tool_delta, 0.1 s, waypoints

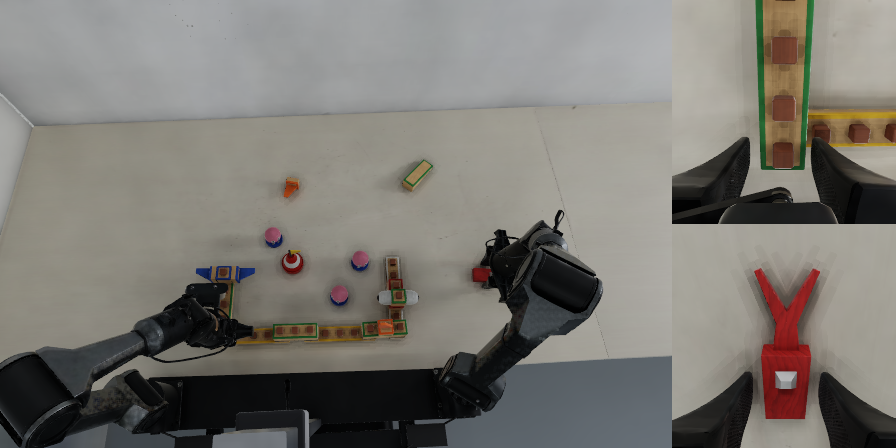R 365 995 303, -16 99 1, -8 -1 -100, 49. L -243 962 155, 0 100 4, 100 0 0, 46. Camera 1013, 1 92 40, 100 -1 0

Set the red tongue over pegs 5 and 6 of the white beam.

R500500500500500499501 L502501469499501500501
